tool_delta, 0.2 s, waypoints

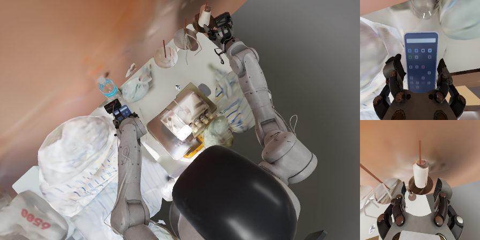R 142 1031 655, -49 21 85, 87 0 50, 74. L -257 1209 255, -29 88 38, 83 4 55, 84. Camera 1269, 0 98 20, 100 0 0

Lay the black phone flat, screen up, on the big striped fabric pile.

R500500500500499500501 L493488468498503499459
